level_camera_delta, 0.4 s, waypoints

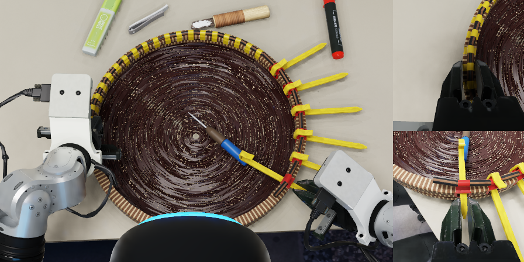R 140 818 229, -69 56 46, 56 0 83, 7. L -160 818 332, 2 68 74, 100 0 -3, 14. Camera 864, -1 93 36, 100 1 0

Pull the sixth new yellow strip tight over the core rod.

R511504492505498509493 L500500500500500500486
